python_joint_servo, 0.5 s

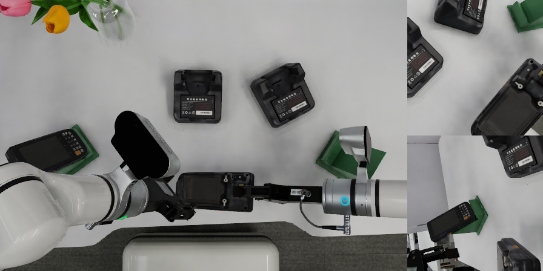R joints 15 112 -77 -49 -97 -89 -198, 267 -80 141, 5 90 -44, -15 -43 -89, 33. L joints -37 -109 106 97 125 93 -178, 273 38 181, -1 -42 -91, -76 -58 28, 61. Camera 296 -4 878, 10 -1 -99, -3 -100 0
right.servo_j([0.260, 1.954, -1.352, -0.856, -1.692, -1.556, -3.457])
right.gripper.move(0.033)
left.servo_j([-0.650, -1.897, 1.847, 1.698, 2.177, 1.624, -3.113])
left.gripper.move(0.061)

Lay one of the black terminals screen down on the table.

right.servo_j([0.299, 1.971, -1.355, -0.787, -1.677, -1.550, -3.623])
right.gripper.move(0.000)
left.servo_j([-0.656, -1.877, 1.869, 1.698, 2.157, 1.601, -3.127])
